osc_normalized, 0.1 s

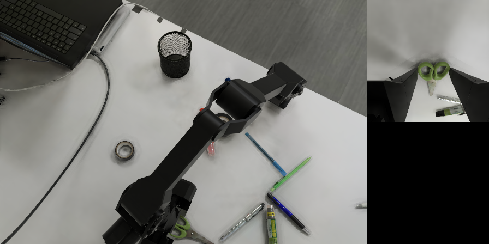R 437 -27 17, -9 28 -96, -99 -16 5, 48. Camera 528 55 925, -32 -22 -92, -57 82 0

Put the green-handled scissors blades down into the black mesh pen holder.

[0.002, -0.002, 0.029, 0.000, -0.006, -0.001, 0.89]
